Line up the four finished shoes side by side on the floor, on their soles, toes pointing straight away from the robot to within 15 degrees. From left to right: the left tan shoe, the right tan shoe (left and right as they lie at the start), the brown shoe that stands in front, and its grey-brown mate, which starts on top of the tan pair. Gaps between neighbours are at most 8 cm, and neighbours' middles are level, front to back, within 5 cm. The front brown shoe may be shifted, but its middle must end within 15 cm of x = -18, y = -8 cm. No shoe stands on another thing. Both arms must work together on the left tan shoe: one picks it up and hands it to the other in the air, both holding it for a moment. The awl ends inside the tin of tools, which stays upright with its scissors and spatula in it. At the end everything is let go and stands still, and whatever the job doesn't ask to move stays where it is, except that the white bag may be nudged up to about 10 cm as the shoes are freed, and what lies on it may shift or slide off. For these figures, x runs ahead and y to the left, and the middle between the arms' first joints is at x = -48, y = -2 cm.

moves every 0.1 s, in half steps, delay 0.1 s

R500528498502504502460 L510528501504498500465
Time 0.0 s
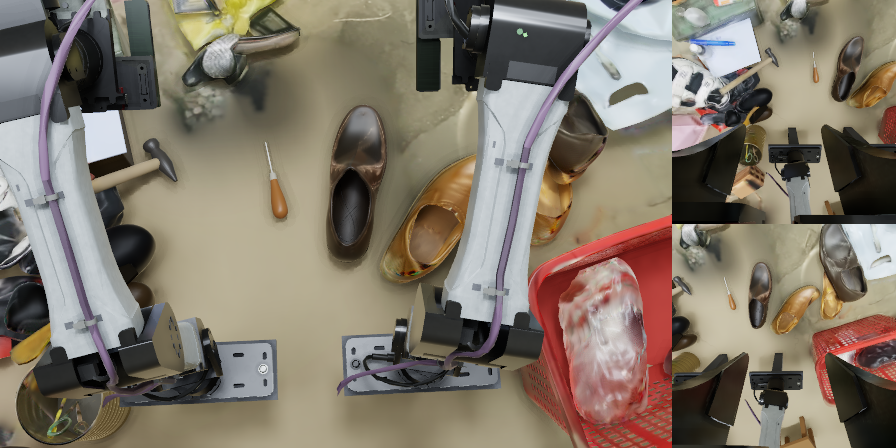C575 R540689342499588548600500502087 L443688337499586550600500503087

R498554494502508504460 L520554501506498500465
R496576492504512506465 L528574500510496501479
R496568498512516507488 L530564508520494503500
R498562506518518505493 L525558518526492506500
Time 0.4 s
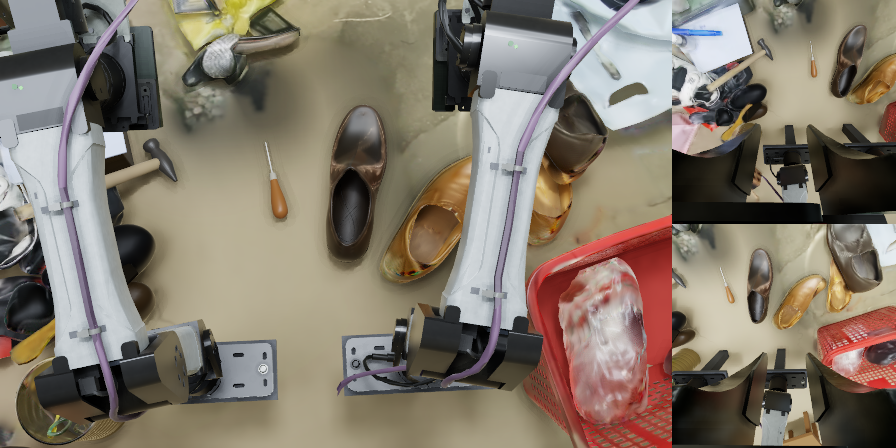C575 R540703339498591542600503499037 L447701334500588547600498503053

R501538514520516503500 L517534523524492505500
R503540516520516503500 L516536525524490503500
R503548516520516505500 L516544525524490503500
R502564508516518505500 L523562517522490503500
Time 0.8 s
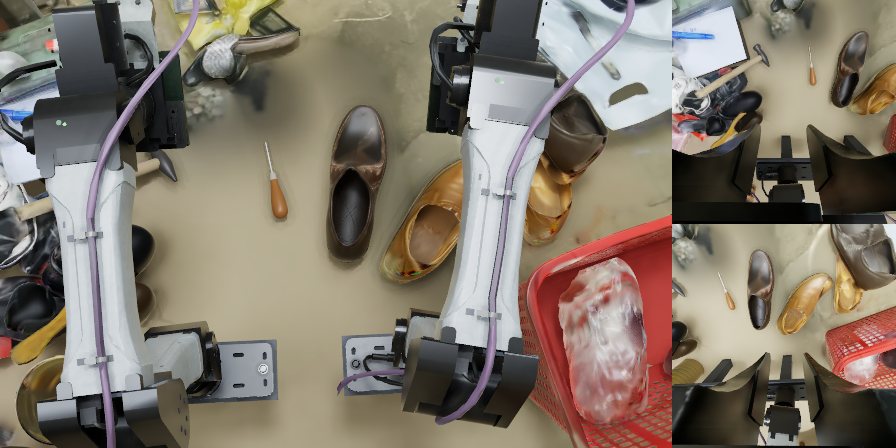C575 R539716337498589545599506492037 L452714335498585552600500505053

R503546510514516505500 L517542517520492503500
R503542514516516505500 L517538523522490503500
R503548516518516505500 L516542525524490503500
R502564508516518505500 L523560519524490503500
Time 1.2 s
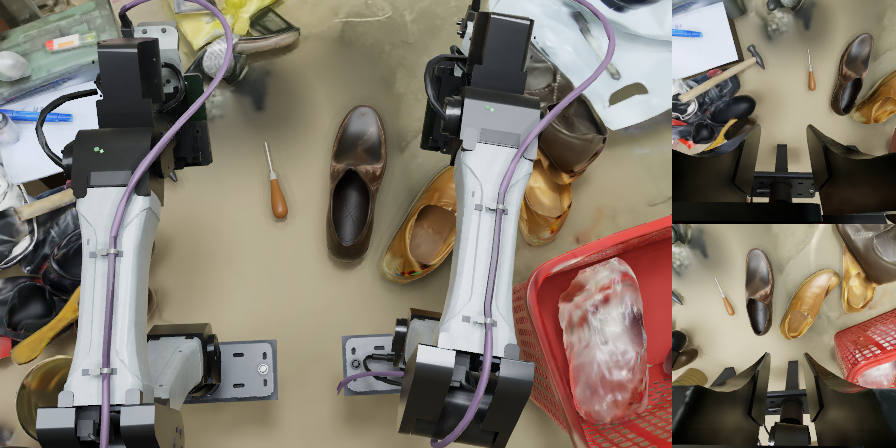C575 R539727336499589546599509486037 L456725335496583556600501506053

R501546510516516503500 L517542519522490501500
R503544514518516503500 L517538523524490501500
R505548516520516503500 L518538527526490502500
R503564510516518505500 L525556522524490501500
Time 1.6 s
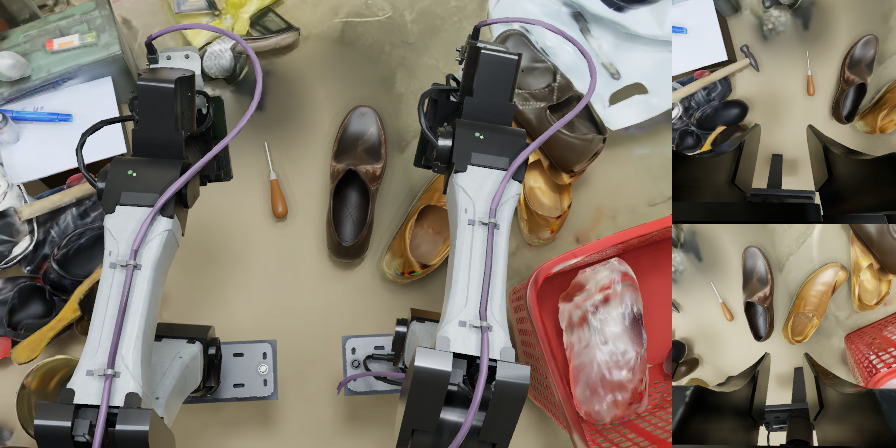C575 R538736335499588548597512481037 L459735335494581559600501508053

R503546512514516505500 L519540519522490501500
R505544518516516505500 L516536525524488501500
R507548520518518503500 L518538529526488502500
R505566512516520505500 L524556526526488502500
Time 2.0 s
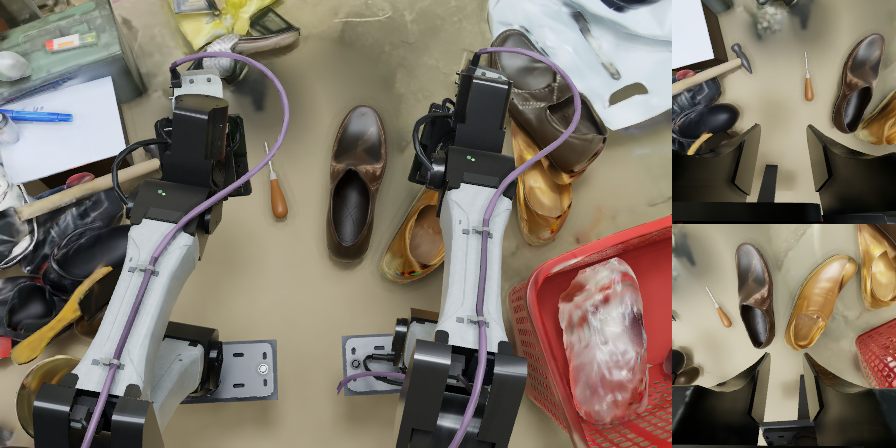C575 R537750333499587549595515474037 L464747334492577563600502510053

R505548512514516503500 L517542521522490499500
R507546518516516503500 L518544525522488499500
R509552521518518503500 L520544529524488499500
R507574512514520505500 L526562526524488499500
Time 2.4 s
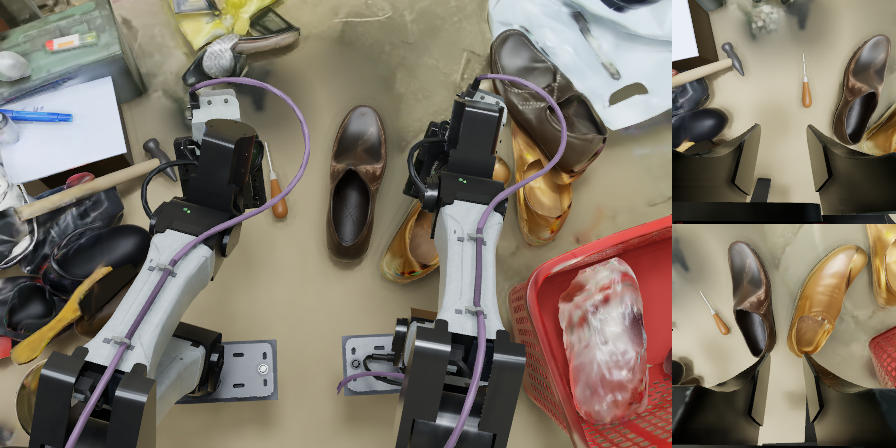C575 R537758332500586552593518469037 L467756335490575566599503511053

R507556510512518503500 L519544521520490499500
R509550521514518503500 L520538527524488497500
R510550527518518501500 L526538536528488498500
R509568519516520503500 L530558528526488498500
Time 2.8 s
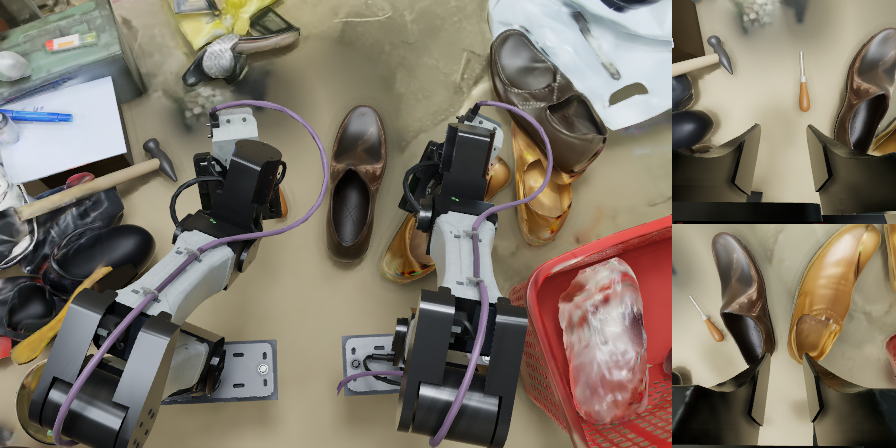C575 R536770331500586552590522463037 L470768335488572568599504513053

R509550515514518501500 L521542523524488497500
R513530525518516499500 L522532531528488494500
R514514535522514497500 L526524538532488494500
R512518527518512499500 L526534530526488496500
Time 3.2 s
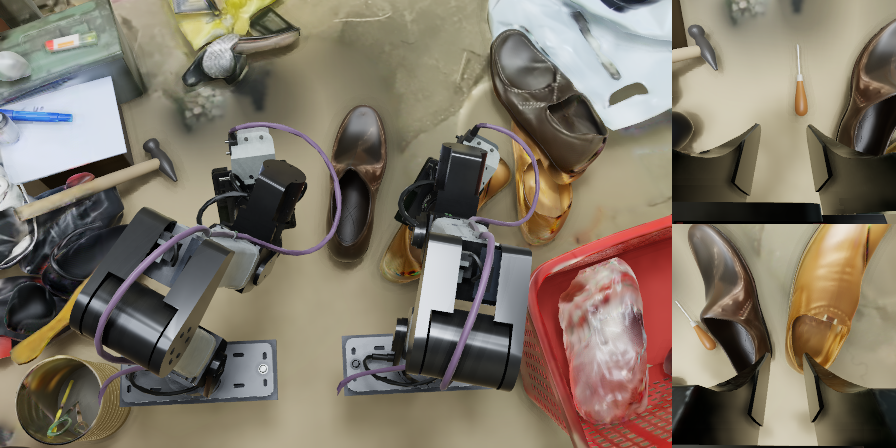C575 R536780330502585553588524458037 L474780334486570570599505515053

R511518519512510499500 L521528523524490495500
R511512519512510499500 L516512527524488493500
R511502519510508497500 L514506525524490493500
R509498513508506496500 L513506521520492495500
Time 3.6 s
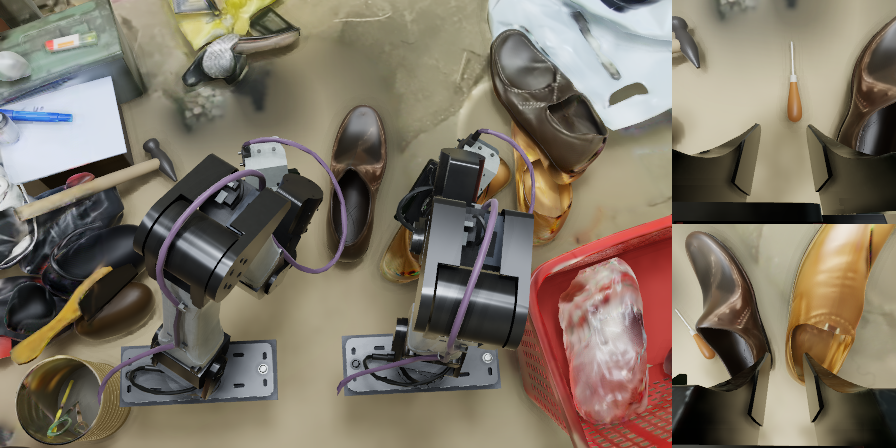C575 R536783331502583555586526457037 L477787335485566574598503518053

R509496509506506496500 L509506517516492497500
R508498504504506498500 L507504516514492497500
R508500502502506498500 L509502517514492499500
R506500500 L509504517512494499500
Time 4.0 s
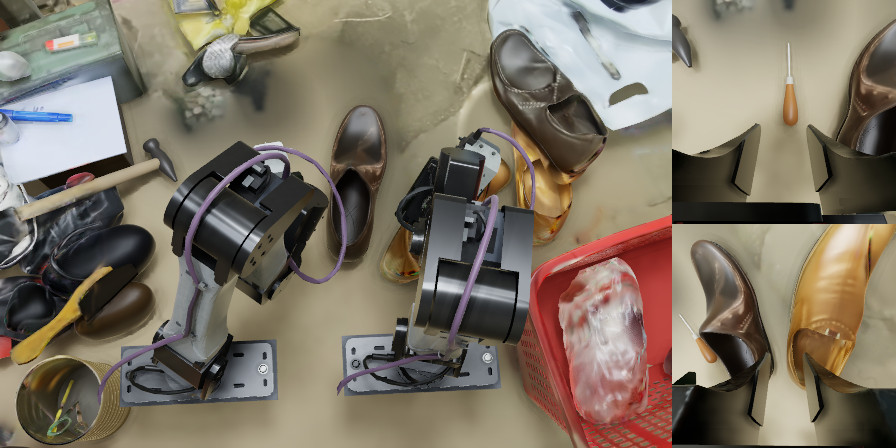C575 R537782332503582557586526457037 L477789335484564575598502519053

R506500500 L511504517512494499500
R504502498 L509500519512494499500
L507496516510494499500
L505494516510496499500
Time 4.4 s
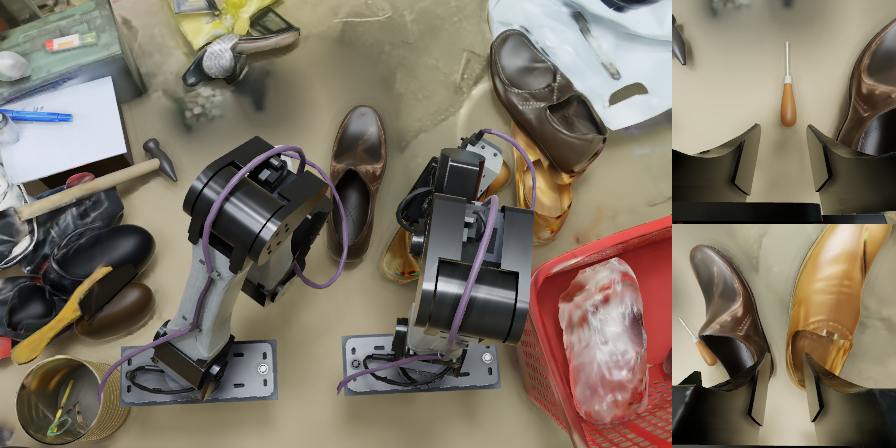C575 R537783332505582557586526455037 L479791336484562576598502520053

L503492514508496498500
L501494512508496500500
L499494510506496500500
L499494510506496500500
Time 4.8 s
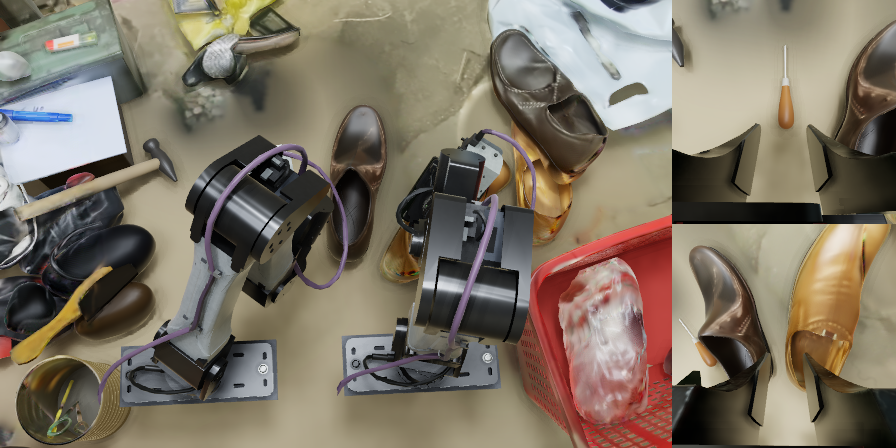C575 R537783332505582557586526455037 L479791337484561577598501520053

L502496508
L502498506
hold
hold
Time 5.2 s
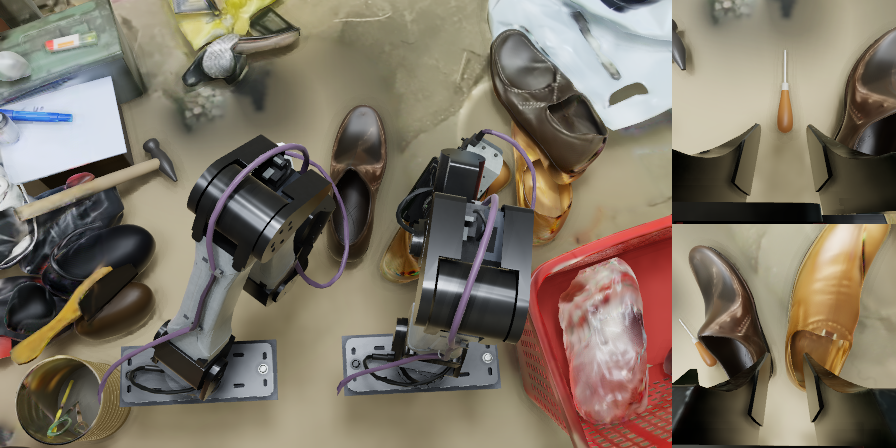C575 R537783332505582557585526455037 L479790338483560578598501521053

hold
hold
R504506528516500503500 L509512511504502496500
R511514555532502504500 L519524521510502493500
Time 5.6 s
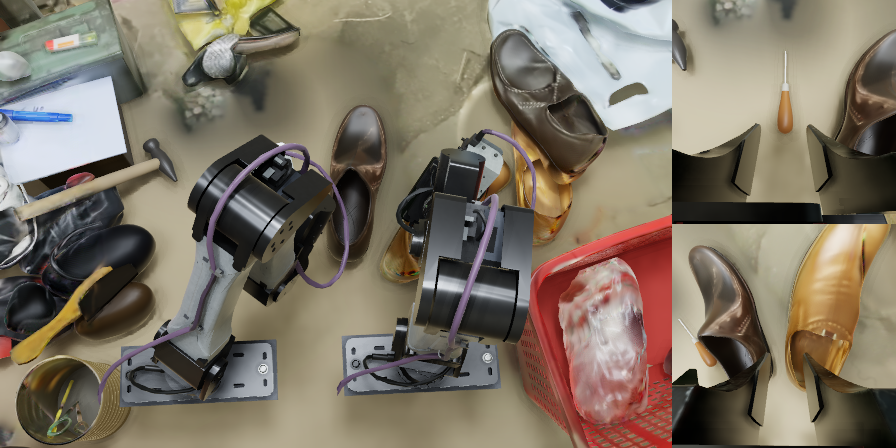C575 R538785332506582557585526454037 L479792338482559578598500522053

R503536546526504506500 L517546523508502495500
R489540541520502503500 L511556525506502494500
R478536529512498503500 L505550522504502496500
R475540511502494504500 L499544518502502498500
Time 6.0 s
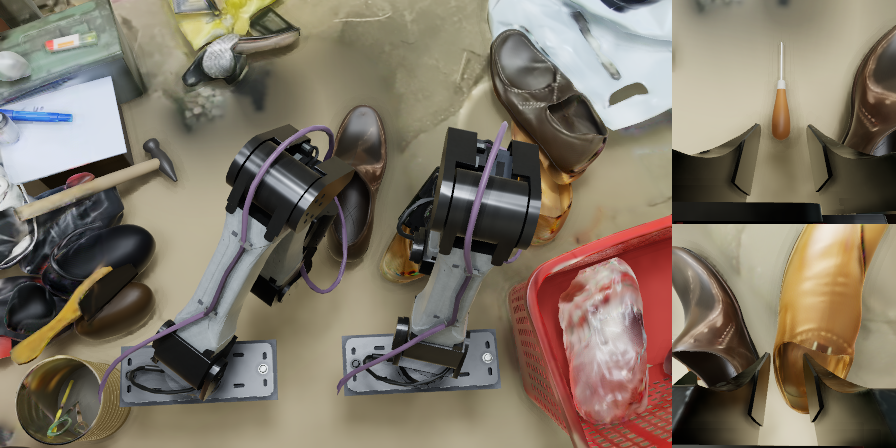C575 R537796331505583556583528451037 L480802340483559579598500521053

R479524511502494502500 L499524514
R489508519506496502500 L496524508498502500500
R494494528510496501500 L492530504496502502500
R494492526508498500500 L490526501
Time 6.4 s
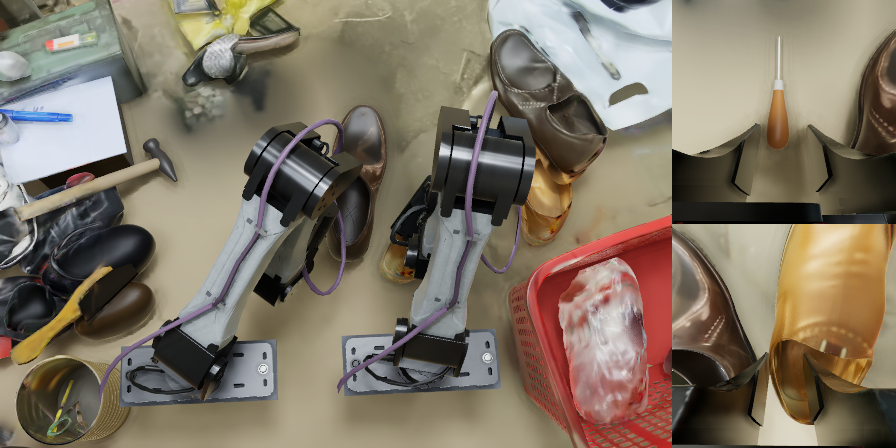C575 R536798331504583556583528452037 L480807341482558579598499522053

R493496518506496500500 L490518497494502502500
R493498516504496500463 L492508498496504502500
R493498514504496500463 L494508496494504502500
R497500510502498498482 L494508496494504502500
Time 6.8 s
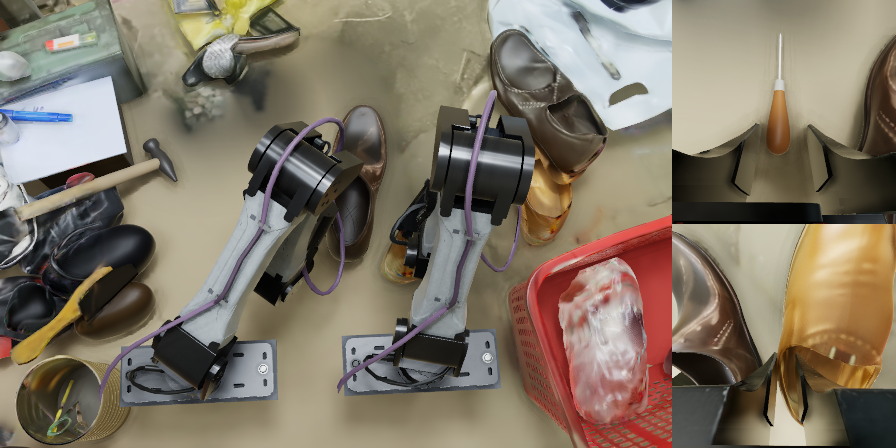C575 R535797332502582558583530453008 L480807342482558580597499522053

R502500502500500498493 L494508496494504502500
R502500502500500498493 L494508494494504502500
R502500502500500498493 L496508494494504502500
L498506492494502502460
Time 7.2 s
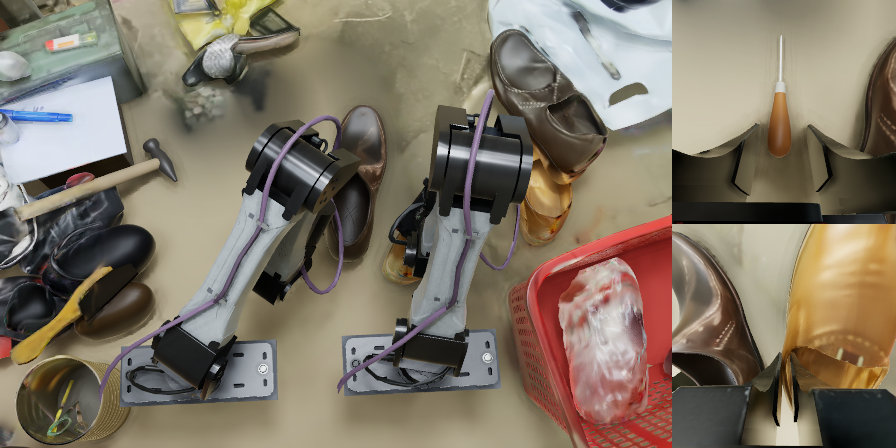C575 R535798332503582558583530453008 L479807342483558579598499522053

L498506492494502502460
L495506490496500502464
L496506492496500502475
L496506492496500502475
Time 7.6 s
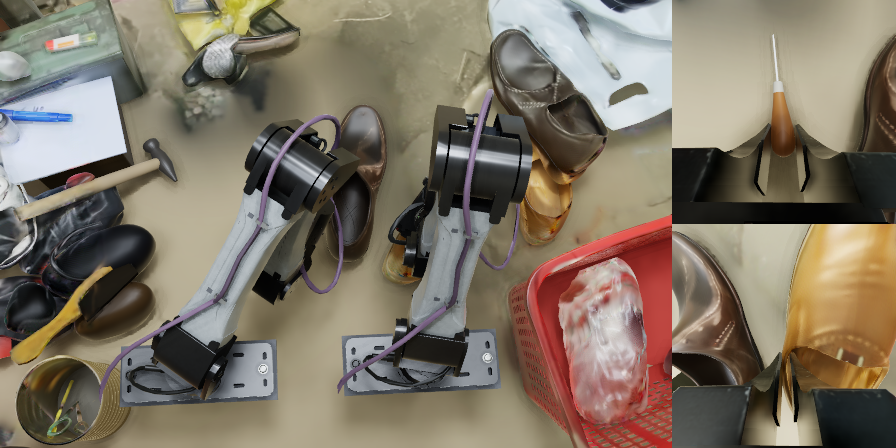C575 R535798332503582557583530453008 L480807342483558579598499521026

L496506494496500502475
R500478502 L496506494
R500456502 L496506494
R492428502 L495482490
R482408499 L493460488
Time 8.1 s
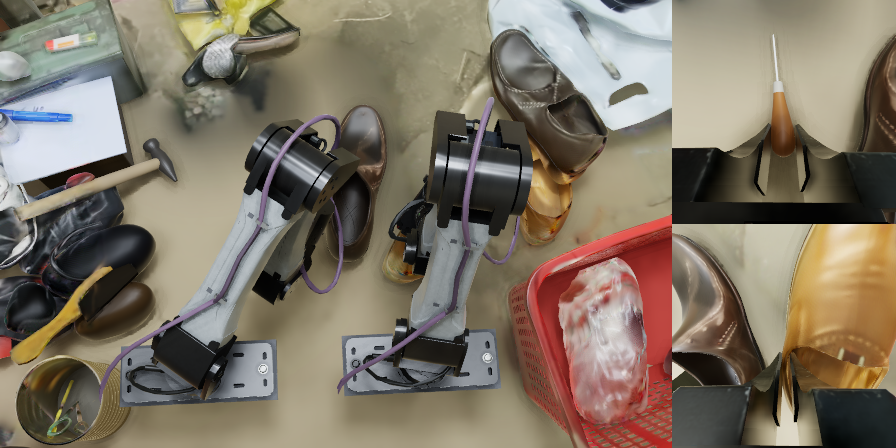C575 R535789336504580560584530455008 L480807342483559579598500521026

R471408484 L481432477
R466416466488500505493 L472406470
R470436460482502505493 L468410470
R474448462482504505493 L468424470
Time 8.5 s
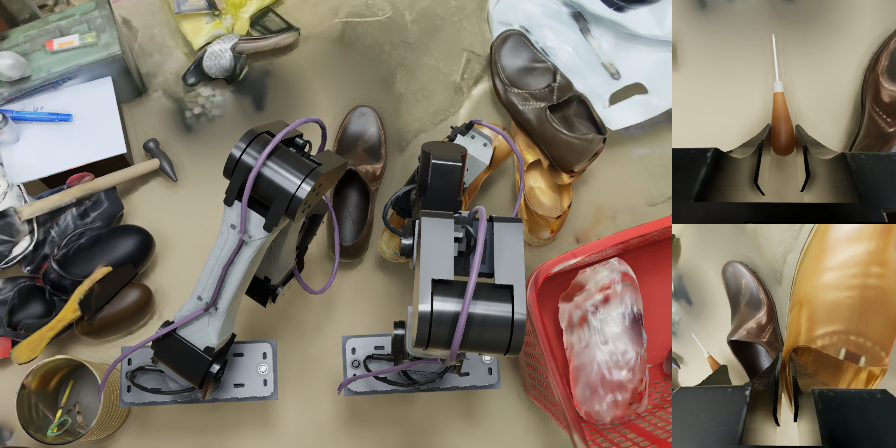C575 R531774336503578563585531458008 L475795337483560578598501521026

R486474469484504503493 L481454483
R493492476486506503493 L491472491
R499498484492504504493 L498484500
R498492498 L500486504
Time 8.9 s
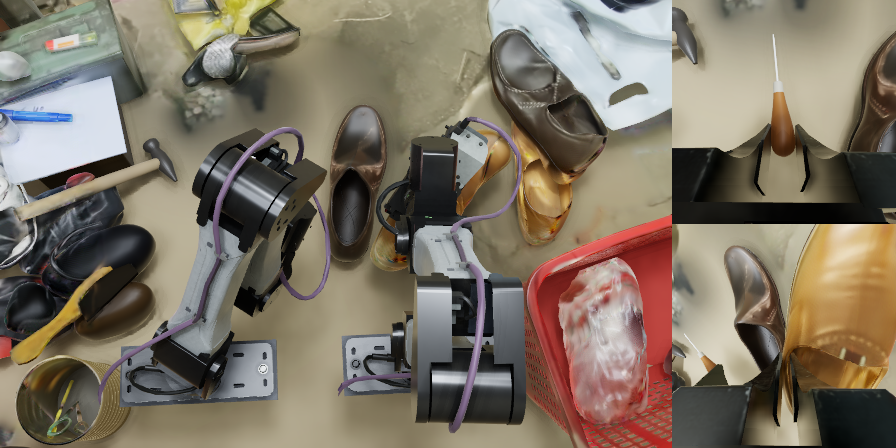C575 R530773331503583556584528454008 L473793334483561577598502520026

R498486508 L502484506506498498490
R497484514506502502493 L502484506506498498490
R497484514508502502493 L502484504506498498490
R499486514506500502493 L500488504
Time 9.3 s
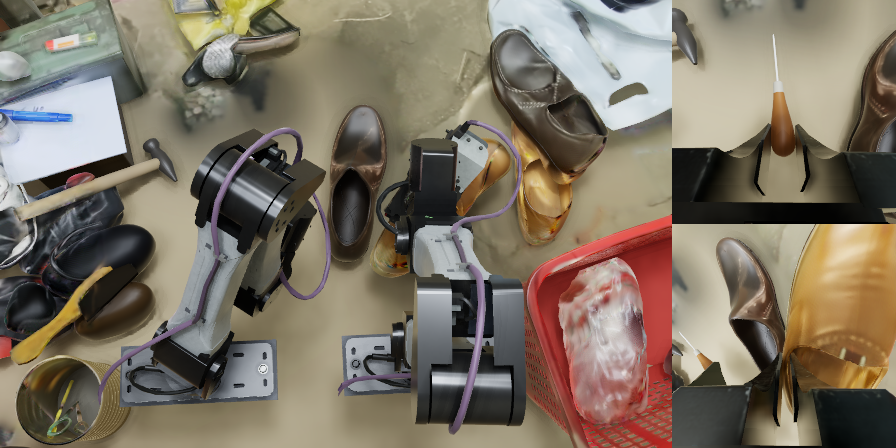C575 R529773332503583556584528453008 L474791335484561578598501520026

R500492508 L498494502
R498496504
hold
hold
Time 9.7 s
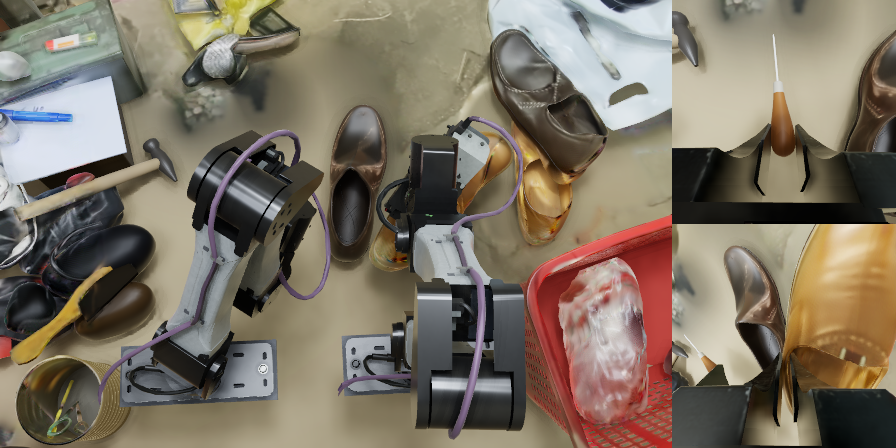C575 R529771333503582557584529453008 L474791335484560578598500520026

hold
hold
hold
hold
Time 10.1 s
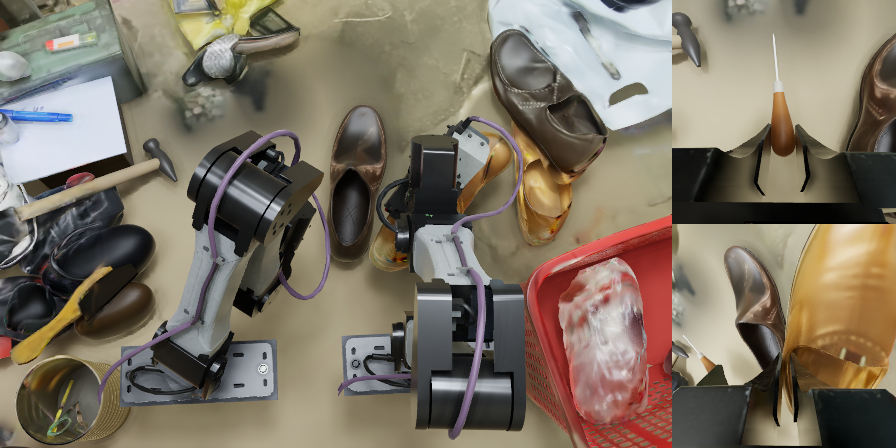C575 R529771333503582557584529454008 L473791335483560578598501521026

hold
hold
R492498500500490498493 L483484489494494496490
R484496499500480496493 L461468478488488493490
R478494499502470492493 L444456466483484489490
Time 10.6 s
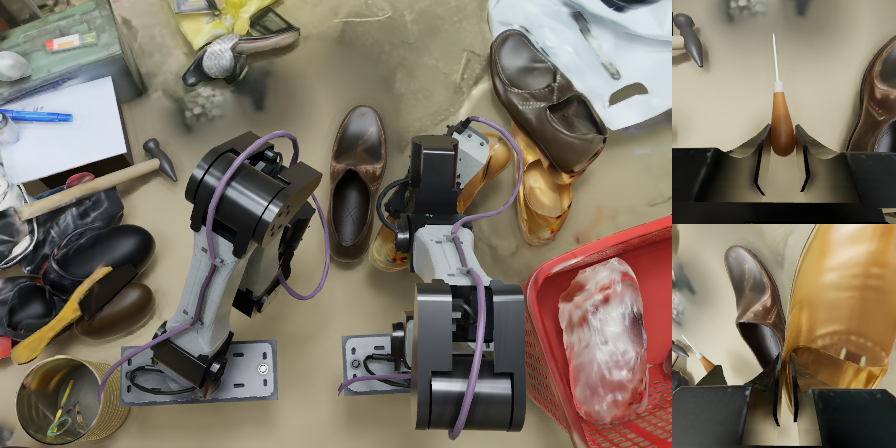C575 R529771332502582557584529455008 L471787335481559578597500524026

R472494498502464492493 L439462456475484488490
R468492500503460490493 L438478438463486488490
R476496501500470492493 L462504440462496492490
R476494501500468492493 L462510428456498493490
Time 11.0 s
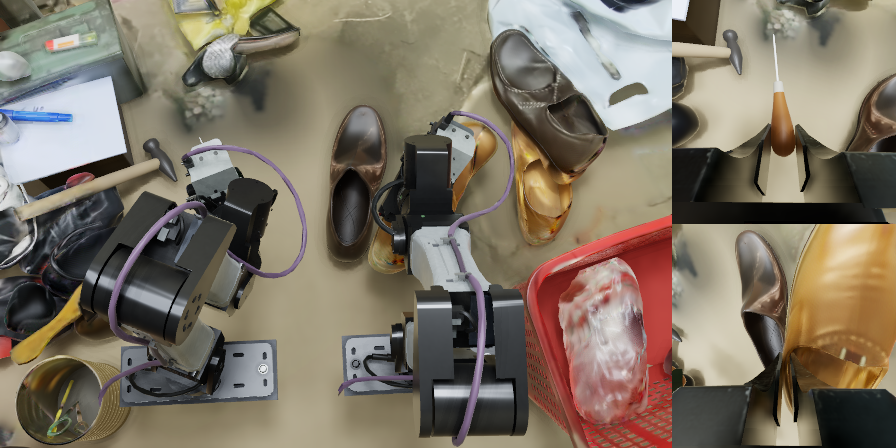C575 R525771332496582558591527469008 L460774334475560576592491538026

R476494501502466492493 L459514417450498493490
R472494498503462490493 L445492420453492489490
R476494499502468492493 L466494440461498490490
R476492501502468492493 L474492440459502487490
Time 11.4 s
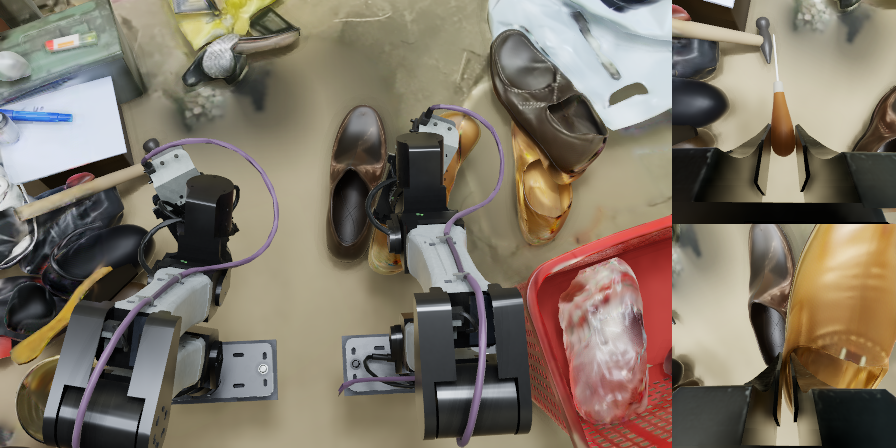C575 R522770332490582557596524483008 L450772326470571564588494548026

R476492501502466492493 L474486440459502485490
R470492500502460492493 L459464443463496482490
R476494501502468494493 L478470461473500484490
R476494501502468494493 L485472455471504482490
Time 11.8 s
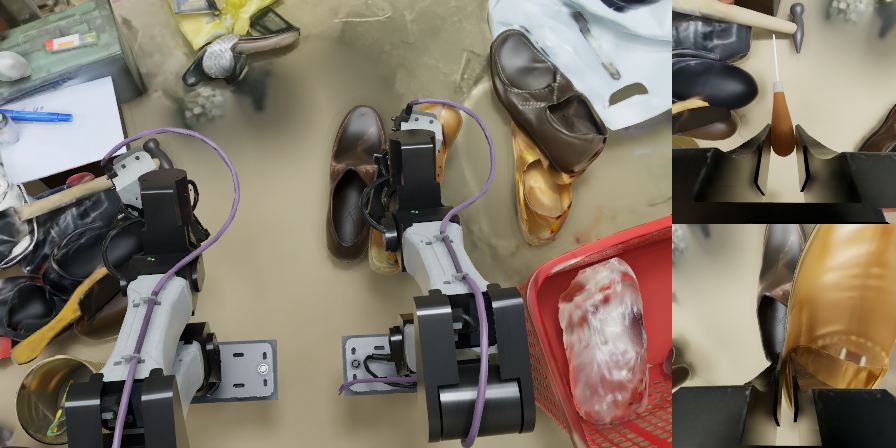C575 R519769332484582556598522496008 L441767320467578553582496557026

R474494498500464492493 L483470445469502480490
R468494498500460492493 L465454444471496476490
R474496498500468494493 L482458463479500481490
R476500497500468494493 L491462457479504479490
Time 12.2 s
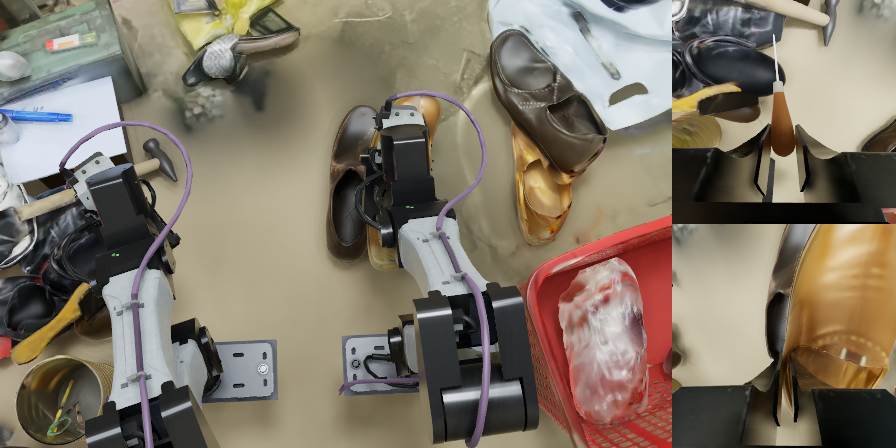C575 R515767332478581554598519510008 L432762313467585541576499565026

R474502492498464492493 L493464447478504475490
R468500492498460492493 L476454438478494473490
R474500494498468494493 L489460455483500477490
R474502494498466494493 L499466452484504475490
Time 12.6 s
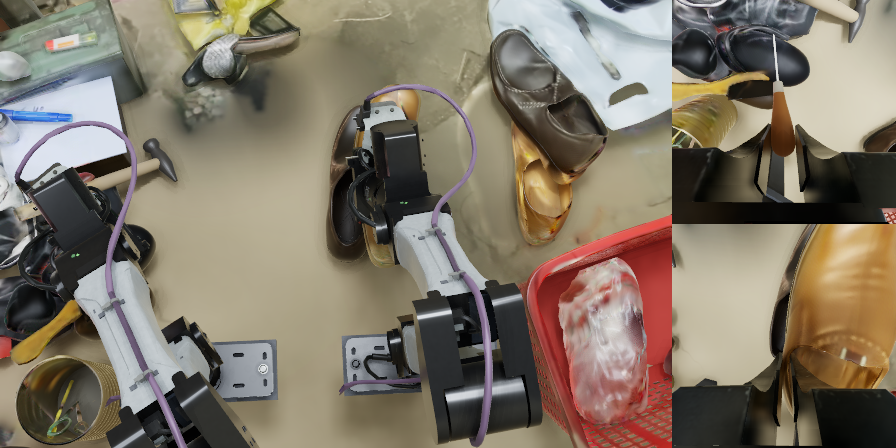C575 R512766332473581551596516524008 L425756306469590531570500571026

R474504492498464492493 L500468442482502471490
R468504492498460492493 L486458431480494471490
R474504494498468494493 L497464454487500475490
R474504494498468494493 L505466452490502473490
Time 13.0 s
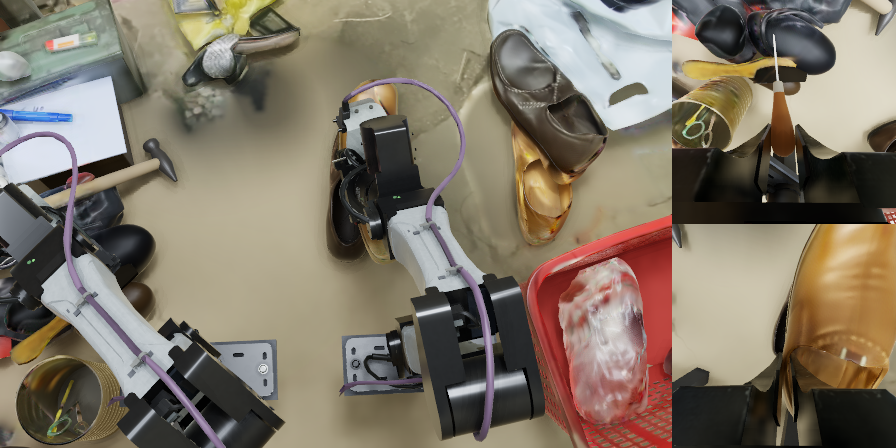C575 R509765332468582547591513539008 L419752296473594520565503576026

R474504492498464492493 L508470442488500471490
R468502492498460492493 L496464428486494469490
R474502492498466494493 L505468450492500473490
R474504492498466494493 L509470448494500474490
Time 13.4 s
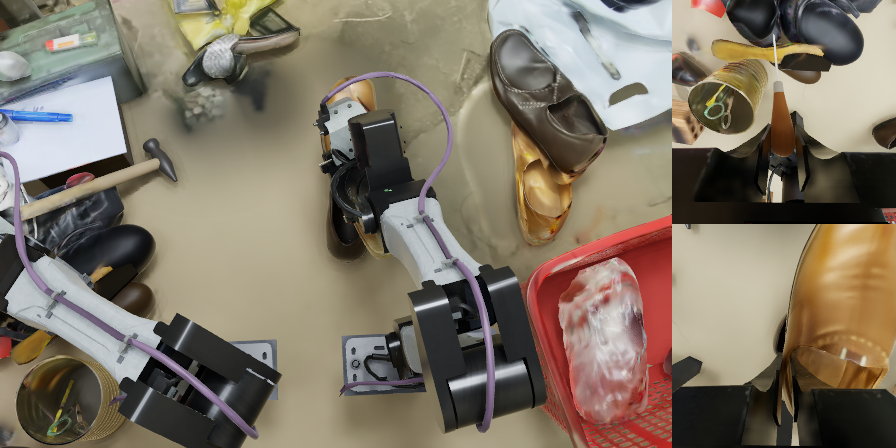C575 R505765332465583544586510550008 L415749286478597511558504581026

R475504490496464494493 L512472443494500472490
R469504488496460492493 L505468426494494470490
R475504490496468494493 L511472451498498474490
R475504488498466494493 L515474449498500474490
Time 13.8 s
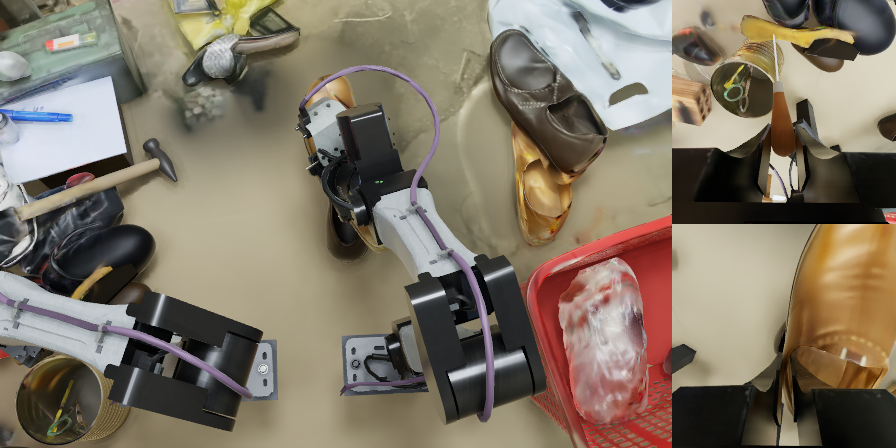C575 R502764331462584538577507563008 L411746274485599504552505585026

R475506488496464494493 L518476443498498472490
R471506488496462494493 L512474431496494470490
R475506488496466496493 L513476447498498474490
R473504488496464494493 L519478459499502476490
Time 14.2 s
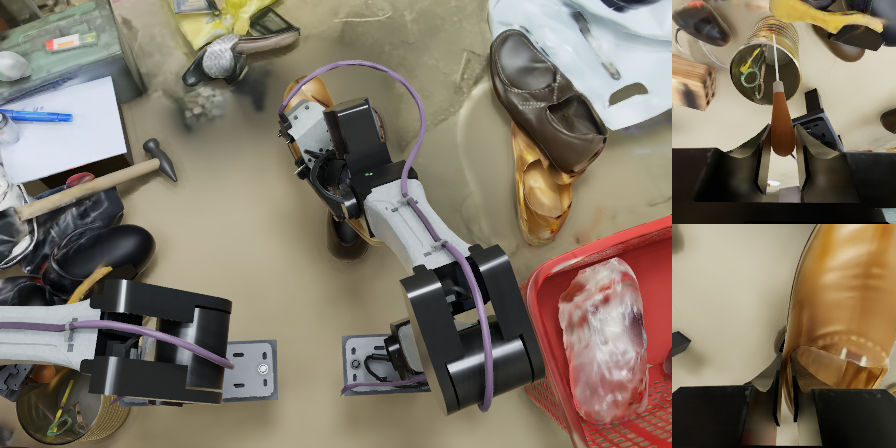C575 R499763331459585533568504573008 L409744265492600500547504588026

R473504486496462494493 L520480465499502478490
R471504486496460494493 L520480465499500478490
R477506487496468496493 L520480475501500480490
R477508485494466494493 L523482487503502482490
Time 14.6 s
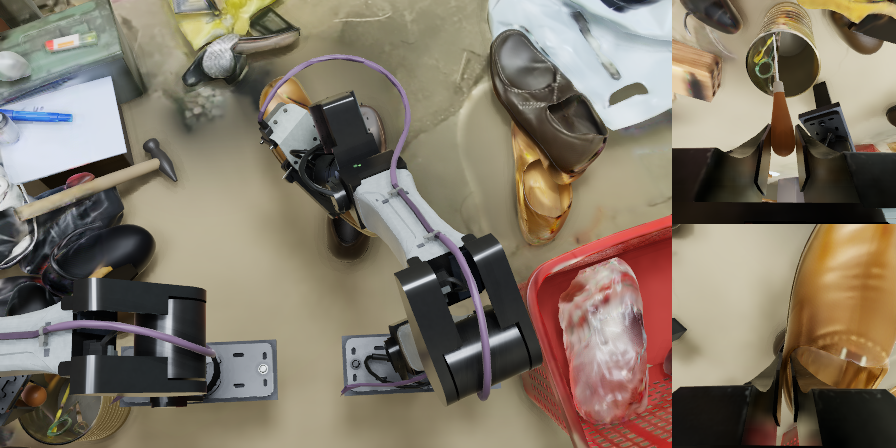C575 R496762331457586528557501582008 L409744259496600497545505589026

R477508483494466494493 L524484497505504484490
R473508484494464494493 L526484504505504484490
R475506484494466496493 L524484505505502486490
R477508485494466496493 L524484505505502486490
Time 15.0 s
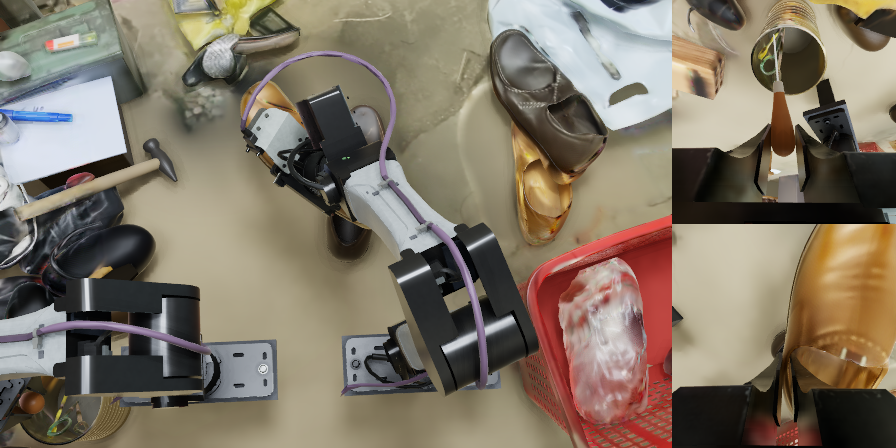C575 R493761331456587523547500589008 L409743258496600497546505589026

R477508483494466496493 L524486505505502486490
R481510481494472496493 L524488505505502486490
R485510481492480498493 L524494505505500486490
R491512483492486498493 L520496505505500490490
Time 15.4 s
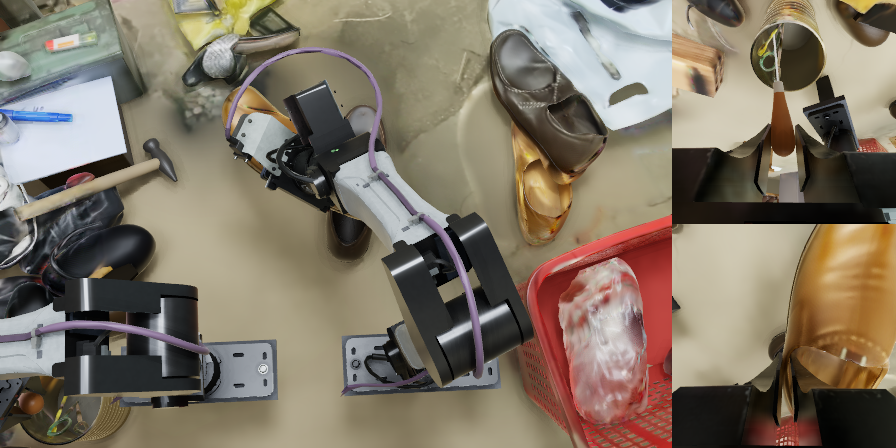C575 R491761331456588519537498593008 L410742258499600497547503588026

R493512484492490498493 L514498505504500494490
R493512486492490500493 L508498504
R493512486492492500493 L502500506
R495510488494492500493 L498500506
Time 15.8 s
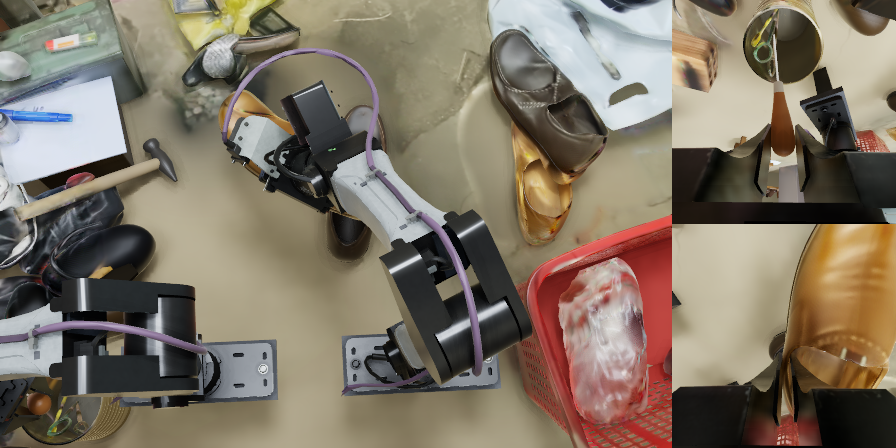C575 R490762330456589516534500594008 L412741258503600498547501588026

R495504492496496500493 L498500504
R496500496 L498500504
hold
hold
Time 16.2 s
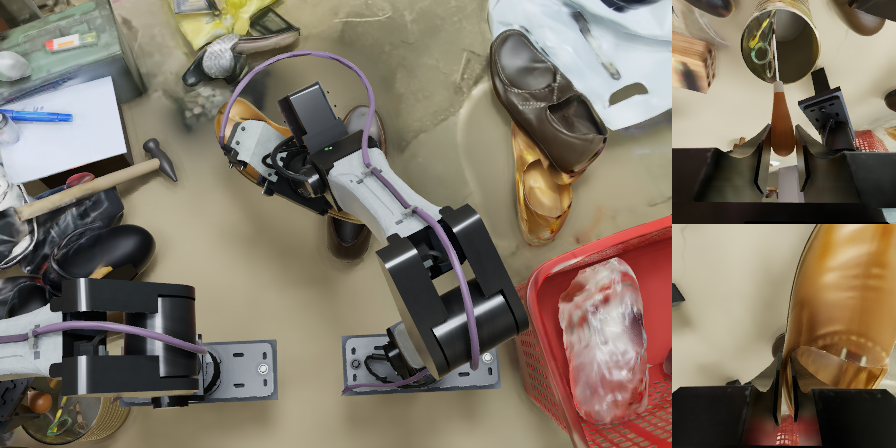C575 R490762329456589514532501595008 L412741259503600499547500588026

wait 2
L496524496496500500490
L494546494494500500490
L487574491492498502490
L481596491490498501490
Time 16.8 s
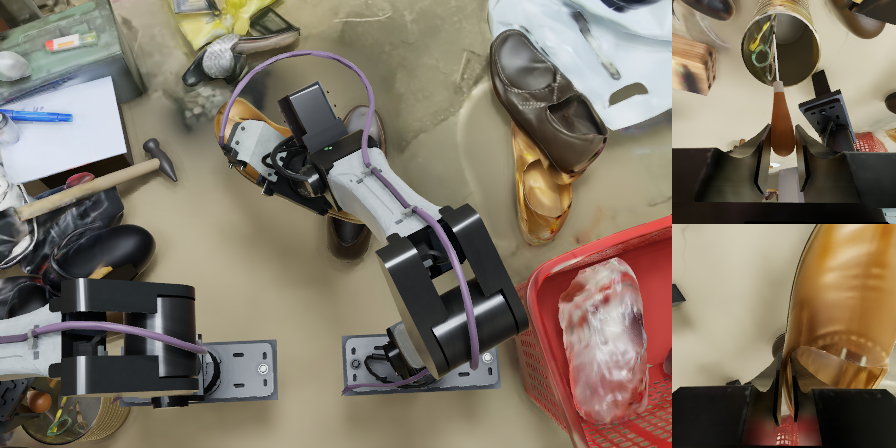C575 R490762329456589514532501595008 L412747259503600499547499588026

L475590490490498505490
L475592490490498505490
L477594491488498503490
L484582493488498501490
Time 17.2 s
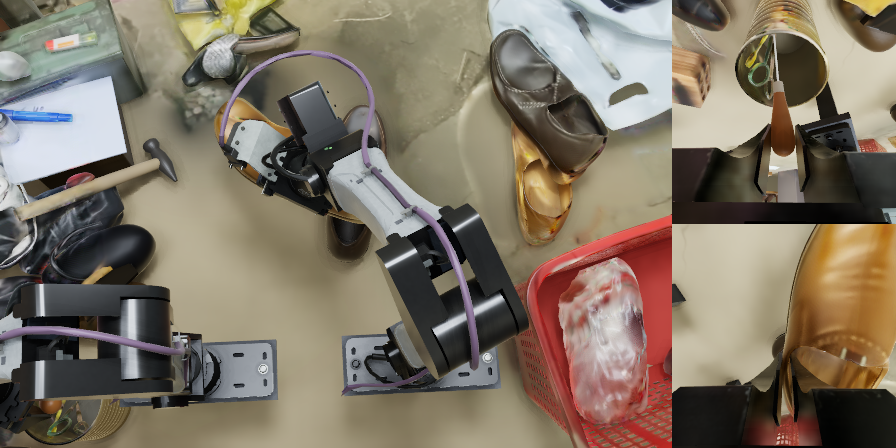C575 R490762329456589514532501595008 L410760258505600498546500589026

L492586494488500497490
L498588494488500497490
L502580494488500495490
L510572495488500493490
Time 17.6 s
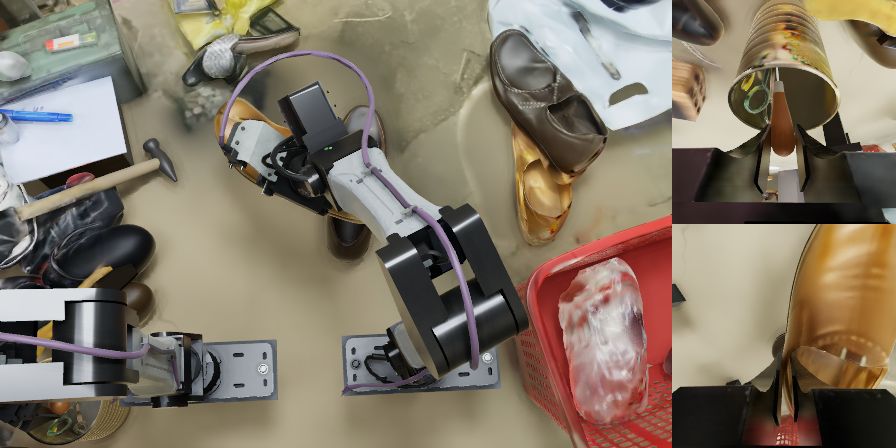C575 R490762329456589514532501595008 L410770259508600497546499589026

L508564495490500495490
L520560495491500491490
L532556496491500487490
L528538494493500490490
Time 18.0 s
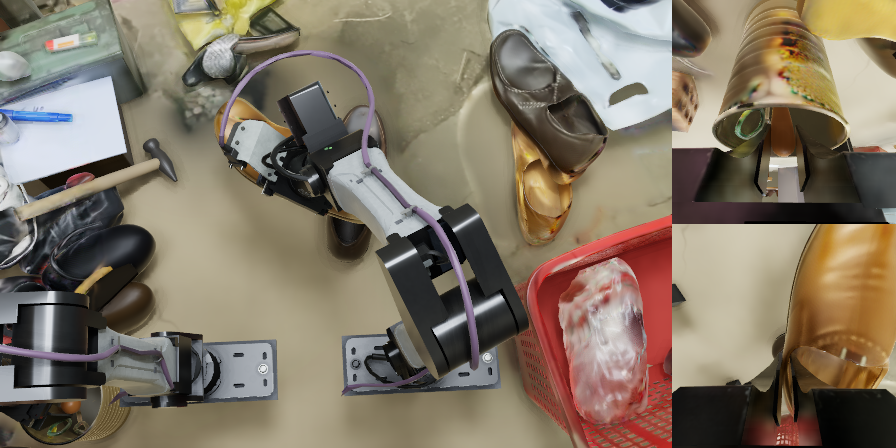C575 R490762329456589514532501595008 L411778259512599496547498588026

L522524493492500494490
L522516493492500494514
L522514493492500494512
L522514493492500494510
